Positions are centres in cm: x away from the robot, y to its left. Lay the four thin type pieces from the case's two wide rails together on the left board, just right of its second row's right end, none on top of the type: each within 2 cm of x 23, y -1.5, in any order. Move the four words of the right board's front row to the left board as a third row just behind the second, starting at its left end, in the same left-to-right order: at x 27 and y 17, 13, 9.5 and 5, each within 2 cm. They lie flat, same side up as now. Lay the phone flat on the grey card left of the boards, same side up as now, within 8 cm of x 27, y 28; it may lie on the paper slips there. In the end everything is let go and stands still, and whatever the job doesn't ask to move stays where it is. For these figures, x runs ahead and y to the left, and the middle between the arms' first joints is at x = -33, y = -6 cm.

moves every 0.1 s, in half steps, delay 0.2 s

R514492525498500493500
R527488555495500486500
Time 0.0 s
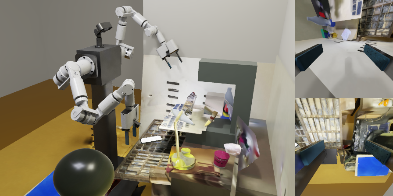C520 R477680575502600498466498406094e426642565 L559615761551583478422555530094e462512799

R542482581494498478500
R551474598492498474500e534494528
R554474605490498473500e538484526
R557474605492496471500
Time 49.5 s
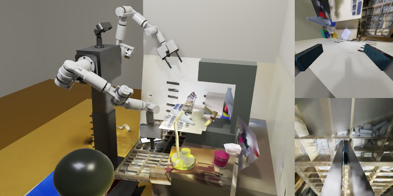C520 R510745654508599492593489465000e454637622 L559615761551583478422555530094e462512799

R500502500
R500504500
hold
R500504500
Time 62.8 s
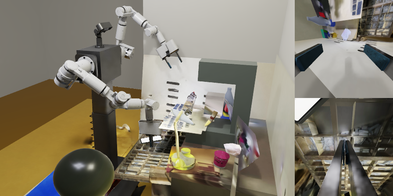C520 R509737656508599492592490463001e451642619 L559615761551583478422555530094e462512799

R498416526521554478500
R510404527520550480500
R521394528517544480500
R528388526515536484500
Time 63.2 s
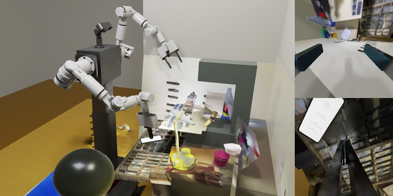C520 R509722661521598501571485431001e448645609 L559615761551583478422555530094e462512799

R532388527512532487500
R534388528512532487500
R533388530514532485500
R548396529514534485500
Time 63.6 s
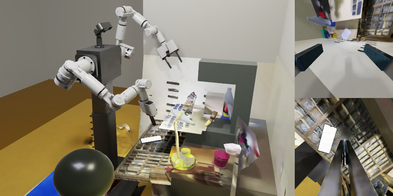C520 R514698667534594503546487412001e451641611 L559615761551583478422555530094e462512799

R566404529515536484500
R590440523515536484500
R610474520514534485500
R602502514511528488500
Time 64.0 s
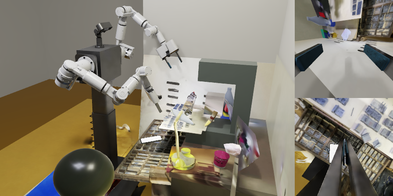C520 R527677673546589503519493402001e456634619 L559615761551583478422555530094e462512799

R592520507507520490500
R558526503504510495500e508478519
R523526500e506488499
R508514499
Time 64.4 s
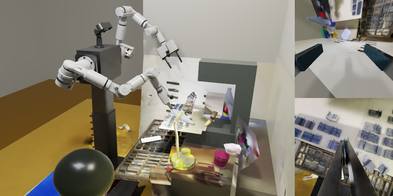C520 R548679675553585499500499400001e459629629 L559615761551583478422555530094e462512799

R501504498
hold
hold
hold
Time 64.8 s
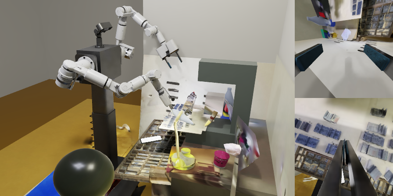C520 R550681674553585499499500400001e459627629 L559615761551583478422555530094e462512799

hold
R502500501
R504500501
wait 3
R502502501e504490491
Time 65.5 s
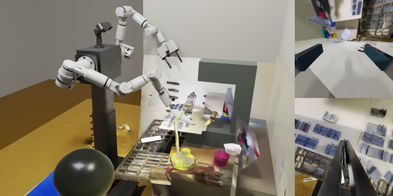C520 R550681674553585499499500400001e459627629 L559615761551583478422555530094e462512799

Re504488491
R501502498
hold
R500504500
R500504500
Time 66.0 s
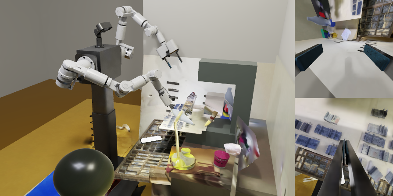C520 R550682675553585499499500400001e460626628 L559615761551583478422555530094e462512799

R500504500
R500504500
R500504500
R500504500e506488489
R500504500e506486489
R501504498
R500504500
R500504500
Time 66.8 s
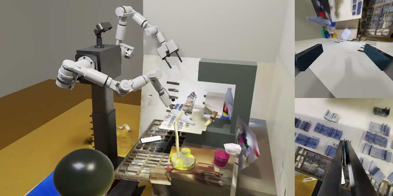C520 R550682675553585500500500400001e460625628 L559615761551583478422555530094e462512799

R500504500
R501504498
R501506498
R500506500
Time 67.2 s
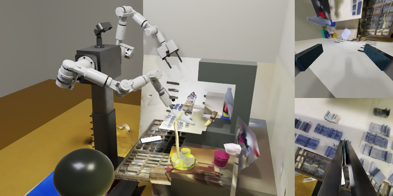C520 R551682675554584500500500400001e460625628 L559615761551583478422555530094e462512799

R500500500
hold
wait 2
R500502500500500500514
R500502500500500500508
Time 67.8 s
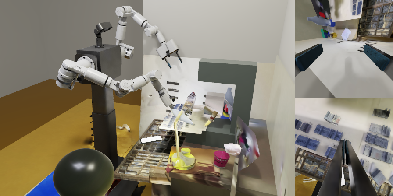C520 R551682675554584500500500400001e460625628 L559615761551583478422555530094e462512799

hold
hold
hold
hold
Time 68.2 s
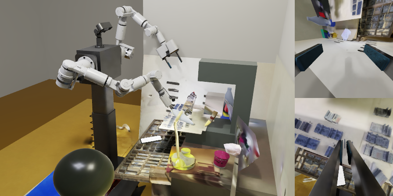C520 R551683676553585500500500400008e460625627 L559615761551583478422555530094e462512799

hold
R494476495
R487450490
R464454458500506500500
R439466427500512503500
R431482411499512504500
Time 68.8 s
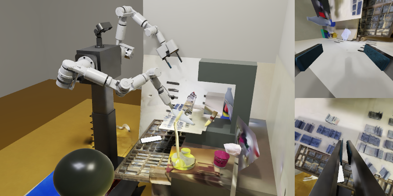C520 R548677673553585499499500400008e461624624 L559615761551583478422555530094e462512799

R431490411499512502500
R433496410499512504500
R434498408501512506500
R434500408502512507500
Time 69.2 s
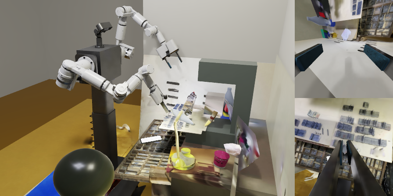C520 R533672655551586494489500401008e458628606 L559615761551583478422555530094e462512799

R435502407501512508500
R439504405502512511500
R439506405502510514500
R440510403504510515500
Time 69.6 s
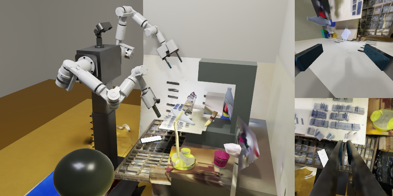C520 R519672635545589491481500402008e452631590 L559615761551583478422555530094e462512799

R443512403505510516500
R443510403504510518500
R442510404504510518500
R447510411504510515500
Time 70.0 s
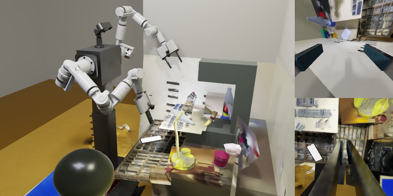C520 R506674614534594491473501404008e443631575 L559615761551583478422555530094e462512799

R451510416504510515500e451480439
R462508437503506512500e463478452
R475504456502504507500
R487502480
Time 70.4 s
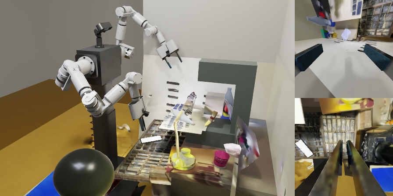C520 R494676596522597492466500406008e434629562 L559615761551583478422555530094e462512799

R498498496
hold
hold
hold
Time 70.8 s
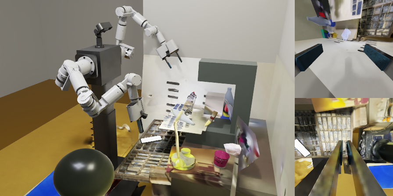C520 R492677592519598492465500406008e430627559 L559615761551583478422555530094e462512799

L495494496e495500504
L482476484502506497500e476498512
L466450472508514493500e453496523
L452424467511516488500e433496533
L442400467516516479500e414500541
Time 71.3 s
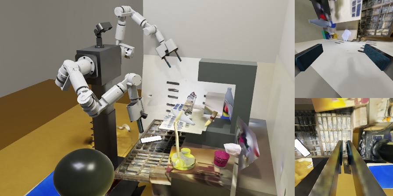C520 R492677592519598492465500406008e430627559 L556611759551583478424556534094e458511801

L436378475521518468500e401508549
L435354484522514457500e391518553
L429332492521508448500e386528552
L420314500519504437500e386540552
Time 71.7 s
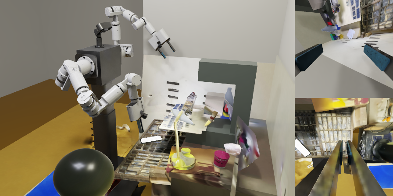C520 R492677592519598492465500406008e430627559 L543588752564575482440563550094e440513809

L406302505514498428500e389550549
L388298509508496426500e398556543
L373308513502494427500e408560539
L366332515496494432500e423560533
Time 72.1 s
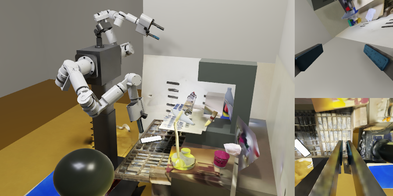C520 R492677592519598492465500406008e430627559 L524548752592539489475576559094e417521820

L371366516493496442500e437554528
L393406513493498455500e454544521
L434448508495500474500e475526514
L475482504497500490500e491510506
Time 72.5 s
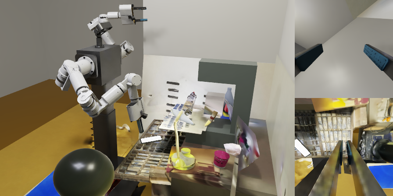C520 R492677592519598492465500406008e430627559 L497515756599492492511582557094e401532826

L497498500
hold
hold
hold
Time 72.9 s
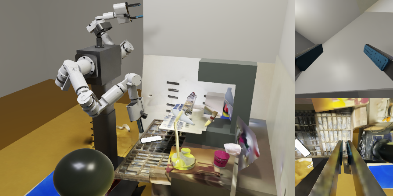C520 R492677592519598492465500406008e430627559 L491510756598484492518581555094e398536829

L498498506e499502504
L494492521492500501500e495510514
L491486543480500503500e491520526
L484484565474500505500e488530539
L477482585465500506500e486540549
L471486598457502508500e486552559
L464492608451508509500e486566569
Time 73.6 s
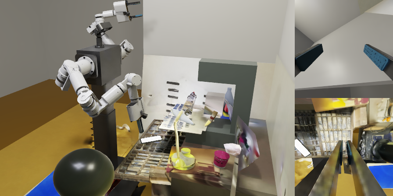C520 R492677592519598492465500406008e430627559 L489508767599486495515590542094e396541835

L459502614446512512500e490580577
L455514614442518514500e496590579
L451526609438526513500e505604584
L449536602438534513500e517616585
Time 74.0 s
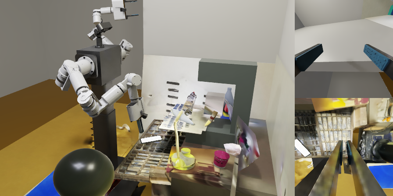C520 R492677592519598492465500406008e430627559 L481507791599493493508600504094e394556850

L445544591439544515500e532624581
L438550576442554514500e550628577
L435554561447562511500e567630570
L430554550452570507500e583630562
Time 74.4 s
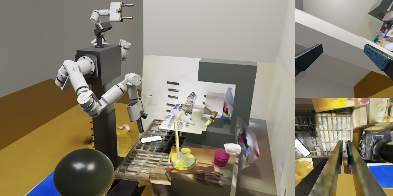C520 R492677592519598492465500406008e430627559 L470515812594495467490591459094e400580867

L421552543459578502500e603624552
L412552541467584498500e620612543
L407554545476588492500e634594530
L403558553485590484500e646576519
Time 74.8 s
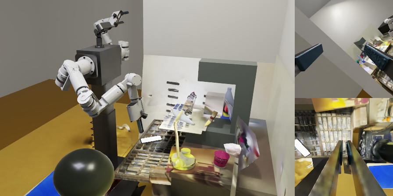C520 R492677592519598492465500406008e430627559 L453527823564481425457572445094e419607880

L405562564494590478500e654554508
L411566576500588473500e657528500
L424570585508584466500e656504492
L439574595513582460500e651478485
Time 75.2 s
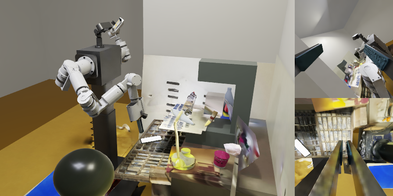C520 R492677592519598492465500406008e430627559 L433540836500470405437574476094e450621883

L459574602517576458500e641458478
L478568603520570453500e626434475
L496560602521564451500e608416473
L511550598523556450500e589402471
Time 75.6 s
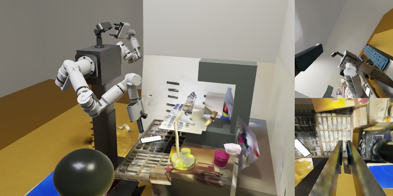C520 R492677592519598492465500406008e430627559 L421555858439489422461590518094e481616880

L521536588523550450500e568390473
L527522578523544452500e548388473
L527512568521536451500e528384476
L525500556520532453500e508384479
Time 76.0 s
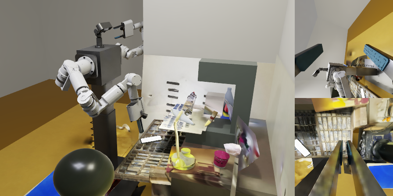C520 R492677592519598492465500406008e430627559 L424565878415528455507591542094e499595874

L518492546518526456500e492392481
L514488538517520460500e479398484
L506486529515516464500e469408484
L499484522512514467500e462418487
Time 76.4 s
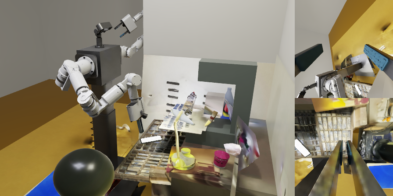C520 R492677592519598492465500406008e430627559 L430565891423561480546574548094e500571869

L492484514510510470500e457428491
L488486509508508473500e454438491
L488490506505506476500e458448493
L488492503504504481500e461460496
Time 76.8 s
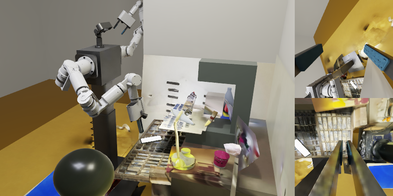C520 R492677592519598492465500406008e430627559 L430561895439579493567556549094e493554867

L488494503504502485500e468470496
L492496501503502490500e477478498
L494498501502502494500e487490498
Le494496498
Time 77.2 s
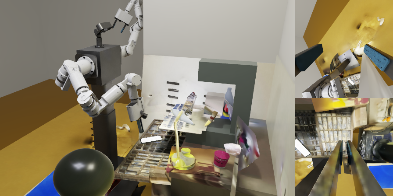C520 R492677592519598492465500406008e430627559 L427559896449586497575546548094e485546866

hold
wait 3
L502502501500502497500e497494498
L508502509502510487500e487480490
L518498519506520475500e474462478
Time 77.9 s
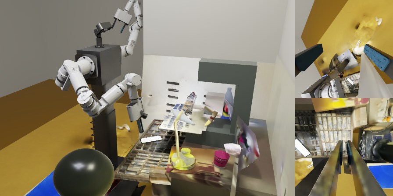C520 R492677592519598492465500406008e430627559 L427559896451587498576543548094e483544865

L532492527510532463500e462444467
L550480527515542456500e453434453
L569460521520552450500e444426438
L588432509527564448500e432424424
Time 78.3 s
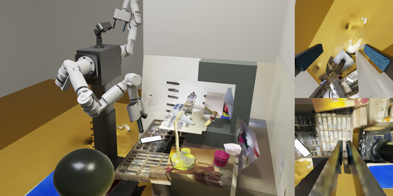C520 R492677592519598492465500406008e430627559 L432558900472595511591523534094e477535859

L604402488534572448500e426426412
L612372454540578450500e418434399
L611348411546584455500e414444388
L605336366553588462500e414456378
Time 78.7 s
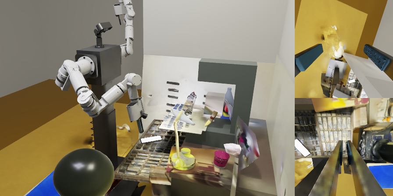C520 R492677592519598492465500406008e430627559 L453541900521592534597483485094e463520842

L590338320558588473500e416470375
L571354278562586481500e421484376
L551384251563582489500e431498379
L530422243563574499500e439508382
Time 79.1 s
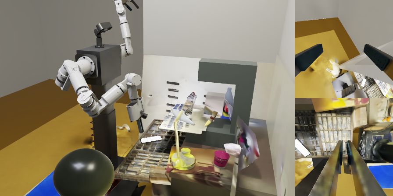C520 R492677592519598492465500406008e430627559 L475507867567566535559482421094e444511816

L513462248561568505500e448516389
L501496268557558510500e463522402
L494520301550546513500e467526418
L491532341542536514500e472526434
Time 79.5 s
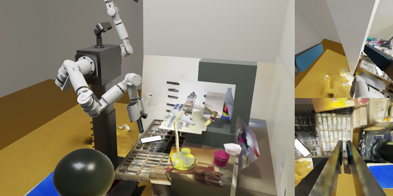C520 R492677592519598492465500406008e430627559 L480493813583553520508524403094e431513792

L492532387532524511500e477522450
L493522435518514506500e483514472
L498510476508506503500e489506492
L499502494
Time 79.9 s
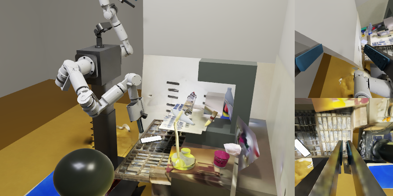C520 R492677592519598492465500406008e430627559 L479499782582555516483550415094e426518779

hold
hold
hold
hold
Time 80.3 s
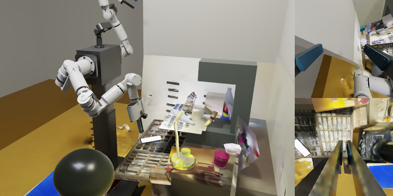C520 R492677592519598492465500406008e430627559 L478500781582555515481551416094e426518778

L504502498e503500500
L518506493502498504500e511498496
L534514488503496510500e528496489
L549522484505494514500e542494487
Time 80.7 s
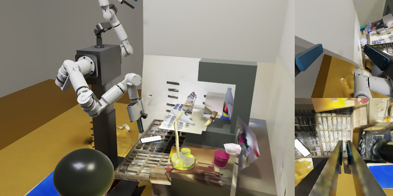C520 R492677592519598492465500406008e430627559 L479500781581556516481551416094e426518778

L566530479510492517500e549494484
L579538474513492520500e561496478
L590548470515492524500e571498475
L598558466519492524500e583502472
